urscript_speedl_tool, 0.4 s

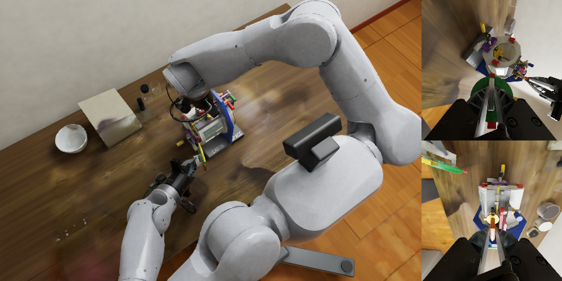R -6 883 519, 22 96 17, -59 -1 81, 8. L -45 956 365, 47 40 79, -21 -81 54, 9. Camera 1134, 0 91 42, 100 0 0

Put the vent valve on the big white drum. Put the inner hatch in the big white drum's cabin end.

speedl(in_tool([0.004, 0.000, 0.014, 0.00, 0.00, 0.00]), a=5) # right
rq_move(255) # right
speedl(in_tool([0.000, 0.000, 0.000, 0.00, 0.00, 0.00]), a=5) # left
rq_move(255) # left
